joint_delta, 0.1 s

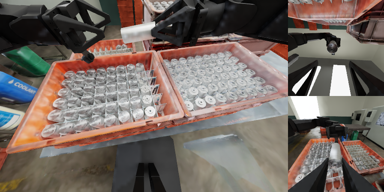R joints -92 47 90 -112 -91 26 10, 469 -6 351, 0 98 -17, 100 1 1, 34. L joints 89 -64 -91 105 -94 47 -4, 475 129 355, 3 -100 0, 100 3 2, 82. Torso joints 80. Base. Camera 218 25 444, 50 0 -87, 0 -100 0

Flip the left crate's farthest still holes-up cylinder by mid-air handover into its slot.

R520508494497513502467484 L500514500511500480501501 B500500500
